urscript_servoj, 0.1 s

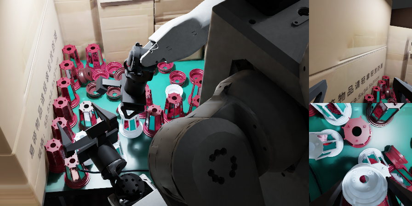R joints -68 -31 101 107 -105 -52 -41, 446 61 146, 14 20 -97, 84 -54 1, 58. L joints -47 4 3 -138 7 -10 -1, 359 245 344, 98 1 20, 0 -100 3, 89. Camera -196 434 1109, 50 -37 -79, -59 -81 0
servoj([-1.1922, -0.5426, 1.7639, 1.8694, -1.8337, -0.9134, -0.7107]) # right
rq_move(92) # right
servoj([-0.8138, 0.0724, 0.0602, -2.4140, 0.1190, -0.1678, -0.0088]) # left
rq_move(3) # left

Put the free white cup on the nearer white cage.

servoj([-1.1829, -0.4693, 1.7624, 1.8622, -1.8773, -0.9007, -0.7751]) # right
rq_move(124) # right
